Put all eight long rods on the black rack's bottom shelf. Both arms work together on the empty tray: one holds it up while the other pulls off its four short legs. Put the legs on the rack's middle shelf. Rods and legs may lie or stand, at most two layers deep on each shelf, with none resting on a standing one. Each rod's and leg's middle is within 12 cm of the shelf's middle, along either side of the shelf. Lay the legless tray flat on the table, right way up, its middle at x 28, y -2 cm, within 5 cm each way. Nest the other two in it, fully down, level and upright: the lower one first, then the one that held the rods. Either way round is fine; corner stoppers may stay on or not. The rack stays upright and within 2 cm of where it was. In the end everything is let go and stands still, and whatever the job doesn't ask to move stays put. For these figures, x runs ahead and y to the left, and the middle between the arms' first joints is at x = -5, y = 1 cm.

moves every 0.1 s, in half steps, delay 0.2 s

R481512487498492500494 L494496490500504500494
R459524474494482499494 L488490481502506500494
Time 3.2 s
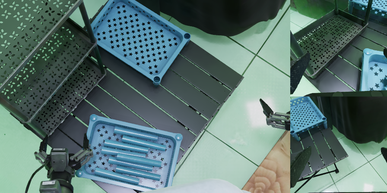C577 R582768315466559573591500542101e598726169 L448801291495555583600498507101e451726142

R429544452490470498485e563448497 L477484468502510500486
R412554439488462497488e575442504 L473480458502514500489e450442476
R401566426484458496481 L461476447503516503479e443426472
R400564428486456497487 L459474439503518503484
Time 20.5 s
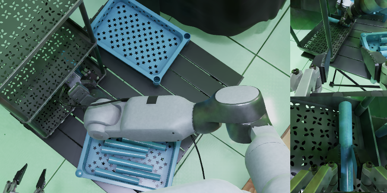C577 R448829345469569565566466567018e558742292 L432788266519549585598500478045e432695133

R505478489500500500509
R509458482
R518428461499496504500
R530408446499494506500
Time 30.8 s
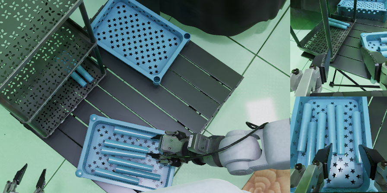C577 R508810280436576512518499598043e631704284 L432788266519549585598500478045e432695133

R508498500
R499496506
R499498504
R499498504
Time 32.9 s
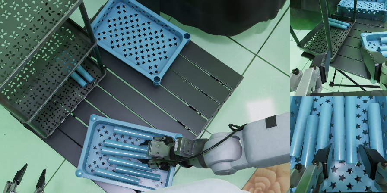C577 R495826280435575510515500599043e619716290 L432788266519549585598500478045e432695133

R498508500500500500460
R502506499500500500466
R503504497500500500466
R503506497499500498466
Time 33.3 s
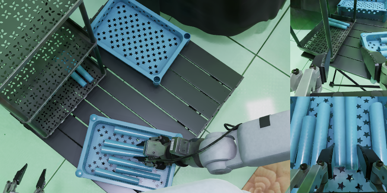C577 R494827281434575510515500599035e617718291 L432788266519549585598500478045e432695133

R505480497
R505456497
R498436500
R494432499
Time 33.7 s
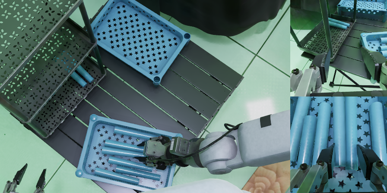C577 R496822280436576510515500599035e619715290 L432788266519549585598500478045e432695133

R496458499
R497484497
hold
hold
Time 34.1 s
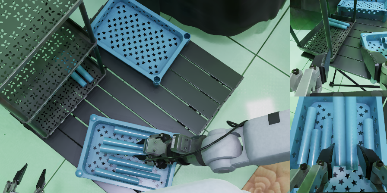C577 R495815280435575510515500599035e620713291 L432788266519549585598500478045e432695133

R479500520501508502490
R455500541503516505490
R424500566502526509490
R410502581504532509490
R402502589506534510490
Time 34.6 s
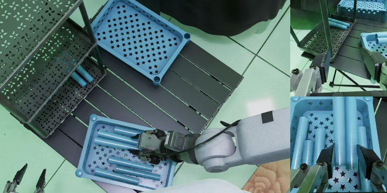C577 R484815290434573520529499596035e613719292 L432788266519549585598500478045e432695133

R400504589504534509490
R402506591504536509490
R401504593504536509490
R406510590501532504490
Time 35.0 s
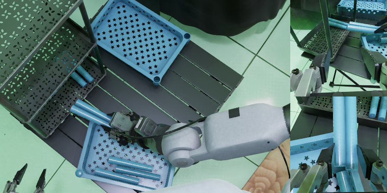C577 R466814306436568537549499587035e599730294 L432788266519549585598500478045e432695133

R405514592500528502490
R423530580494518492490
R441550566487508485490
R470558548491504485490
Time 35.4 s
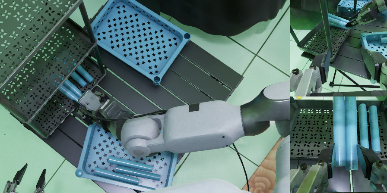C577 R447817321443568546564501577035e580738294 L432788266519549585598500478045e432695133

R490560533495502488490
R506556510494500490490
R505540503496500493490e487514486
R502522499e495512488
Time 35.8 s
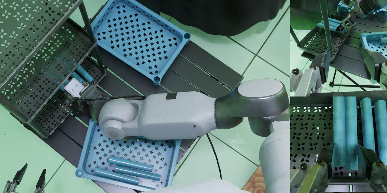C577 R443827328449575543564500576035e569739295 L432788266519549585598500478045e432695133

R500510498
R503508497
R503508497
R503506497
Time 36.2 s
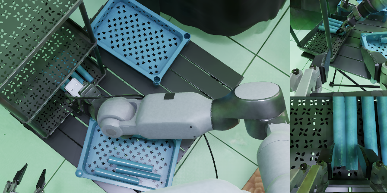C577 R443829328450576542564500576035e568741293 L432788266519549585598500478045e432695133

R503506497
R503506497
R503506497
R503506497
R503506497
R502506499
R502506499
R502506499
R505504497500500500514
R505504497500500500510
R511482490500500500508
R513452489
R527418474
R541398460501494504500
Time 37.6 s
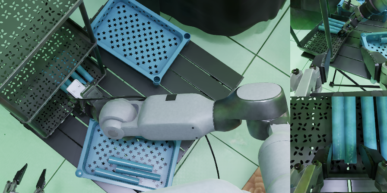C577 R446828326452577542565499576044e572740294 L432788266519549585598500478045e432695133

R562416433501486504500
R578440418501482504500
R593470405500480502495
R592480401500478502500
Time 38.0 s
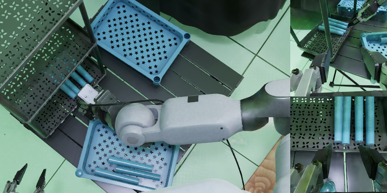C577 R460814316449576539560499580044e588735294 L432788266519549585598500478045e432695133

R594486401500478502495
R596486402500480502500
R598486402500480502500
R596488400498478501500e592436469
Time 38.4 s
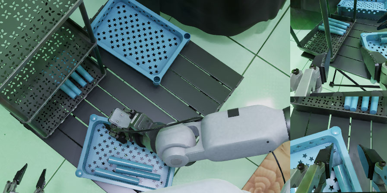C577 R480812298443576532548499588038e609726290 L432788266519549585598500478045e432695133

R598488402498480501495
R598486409500480502495
R597488408498480501494
R596490410498482501500
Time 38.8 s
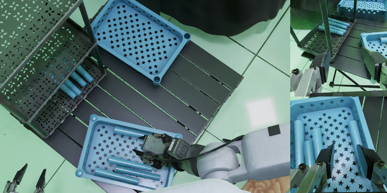C577 R500810279439576523534499594034e627714282 L432788266519549585598500478045e432695133

R583490423500484502500
R572492433500486500500
R549492452500490500500
R536494463498494501500
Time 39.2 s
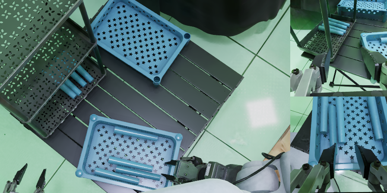C577 R518809264436575515522499597031e639702273 L432788266519549585598500478045e432695133

R513492482
R503496495
R496494501
R496494501
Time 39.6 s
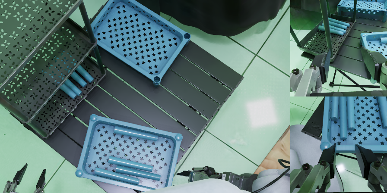C577 R523809259436576513520500598031e642697269 L432788266519549585598500478045e432695133

R496494501
R496494501
R496494501
R496496501
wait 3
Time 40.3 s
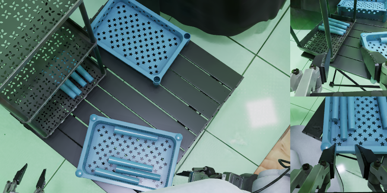C577 R523809259436575513520500598031e641699270 L432788266519549585598500478045e432695133

R481522504
R464546506
R455566508
R456574510
R460564511
R467554510
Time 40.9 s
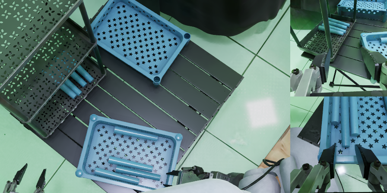C577 R512820261435575513520501598031e633710276 L432788266519549585598500478045e432695133

R477538509
R484528506
R495516505500500498469
R500508502500500498469
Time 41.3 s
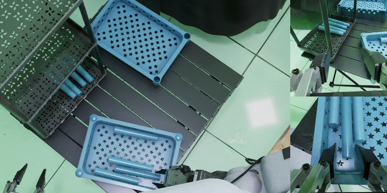C577 R508826262435575513520500598031e628717279 L432788266519549585598500478045e432695133

R501504502500500500479
R501504502500500500484
R501504502500500500484
R503504503500500498484
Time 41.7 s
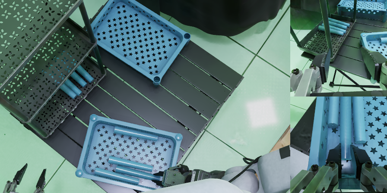C577 R507827262435575512519501598017e627718280 L432788266519549585598500478045e432695133

R503480503
R503456503
R498436501
R496434499
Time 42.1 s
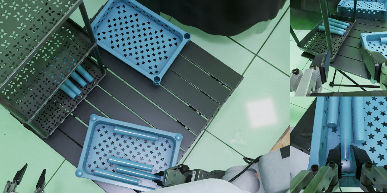C577 R508822262436576513519500598017e629715279 L432788266519549585598500478045e432695133

R496458499
R498484501
hold
hold
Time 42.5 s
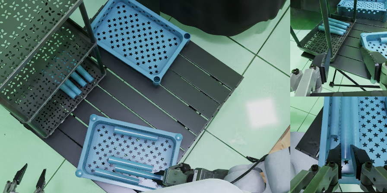C577 R508815262435575512519500598017e631712279 L432788266519549585598500478045e432695133

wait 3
R476500523501506502490
R450500543503512505490
R415498568504518507490
R400502583502524507490
R389500592504526507490
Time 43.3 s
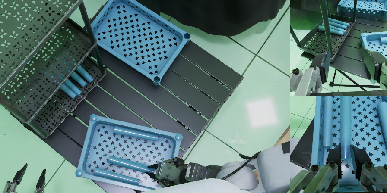C577 R496815272435573520530500596017e623719282 L432788266519549585598500478045e432695133

R391500593506524508490
R391500591504524507490
R393502593504526507490
R390502595504526507490
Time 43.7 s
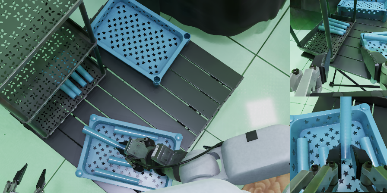C577 R477815288436570532544499590017e609731286 L432788266519549585598500478045e432695133

R392504595504526507490
R394506596503524505490
R397510594500524502490
R410526583496516493490
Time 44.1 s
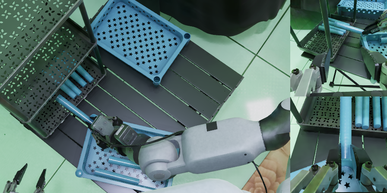C577 R455815306439566544559500581017e588740288 L432788266519549585598500478045e432695133

R422540574489508485490
R457554551489504485490
R482560533493504488490e452510493
R504560509494502490490e475512486
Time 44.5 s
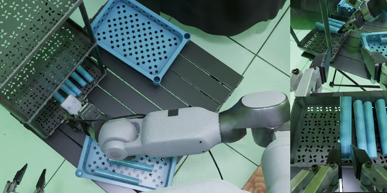C577 R438821318446572544564501577017e570744289 L432788266519549585598500478045e432695133

R503542503495502495490
R502520500
R499508498
R501506496
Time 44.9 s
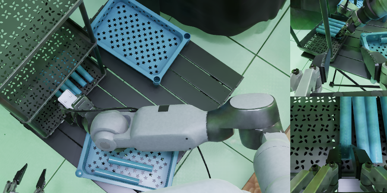C577 R439829320450576542565500576017e565745288 L432788266519549585598500478045e432695133

R501506496
R501506496
R501506496
R503506497
R503506497
R503504497
R503504497
R503504497
R503504497
R503504497
R503504497500500498514
R503502497500500498513
R511480490500498500511
R512450493
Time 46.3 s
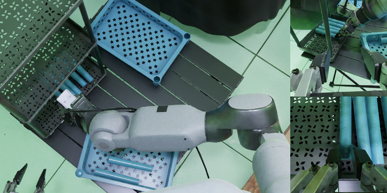C577 R440830318451577542565500576027e567745288 L432788266519549585598500478045e432695133

R528416478501498502500
R540392462501494504500
R568410442501486506500
R587436431502480507500e612452521
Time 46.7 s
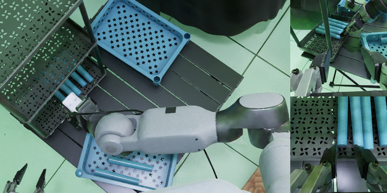C577 R447819313452578541564499577028e576743289 L432788266519549585598500478045e432695133

R603466422501476502500e616442516
R600474417501474502500
R602478420501476504500
R604482418501478504500
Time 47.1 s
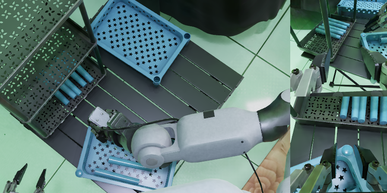C577 R468813300445577534552500586028e598734290 L432788266519549585598500478045e432695133

R606482421501478502500
R604482418500476502500
R603482422500476502500
R602484426500478502500
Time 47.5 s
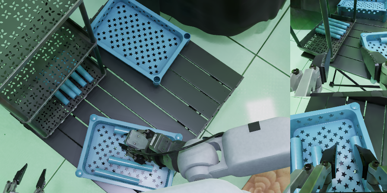C577 R490811283440576524537500593028e619721285 L432788266519549585598500478045e432695133

R590486435500482502500
R577486445500484502500
R553488461501488502500
R537490474501492502500
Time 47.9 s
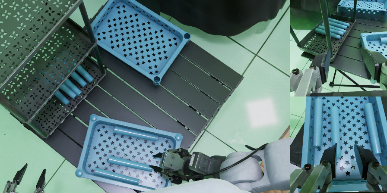C577 R511810268437576514523500597028e635707277 L432788266519549585598500478045e432695133

R513490489
R500492500
R490490506
R492490506
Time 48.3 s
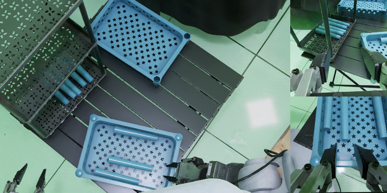C577 R516810265436576513520501598028e638702274 L432788266519549585598500478045e432695133

R492490506
R492490506
R492490506
R490490506
R493494502
R495496503
R495496503
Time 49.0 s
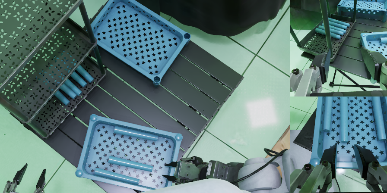C577 R515809266436575513520500598028e637704275 L432788266519549585598500478045e432695133

R496496501
R496496501
R496496501
R497496503
R497498503
R498498501
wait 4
R480522505
R465546508
R456566512
R456574512
R460564513
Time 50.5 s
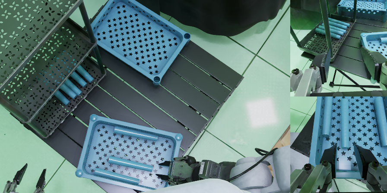C577 R508816267435575513520500598028e632709278 L432788266519549585598500478045e432695133

R469554511
R479540509
R484528506
R493516504500502498471
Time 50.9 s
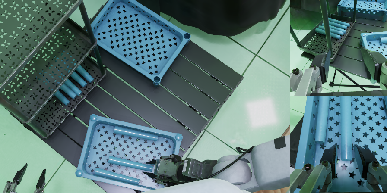C577 R501826269435575513520500598028e624719282 L432788266519549585598500478045e432695133

R500508502500502498471
R502504500500500500481
R502504499500500500483
R504504499500500500483
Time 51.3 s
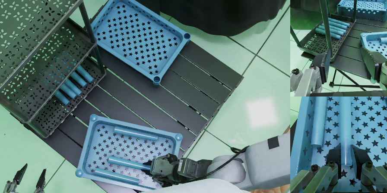C577 R500827269435575514520500598017e622721282 L432788266519549585598500478045e432695133

R504504499499500498483
R504480499
R504456501
R500436502
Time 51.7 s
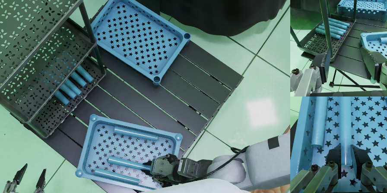C577 R500826269436576513520500598017e623720282 L432788266519549585598500478045e432695133

R495430503
R496456501
R496482501
hold
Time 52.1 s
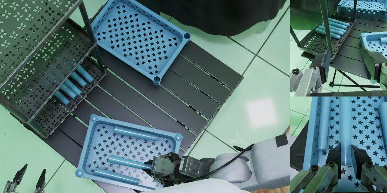C577 R500815269436575513520500598017e626716282 L432788266519549585598500478045e432695133

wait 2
R477500519501506502490
R452500536503512505490
R419500554502520507490
R403502567502524507490
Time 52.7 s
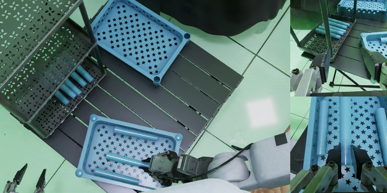C577 R495815273435574517524499597017e623719283 L432788266519549585598500478045e432695133

R391500574504524507490
R393502577504526507490
R393502577504526507490
R393504577504526507490
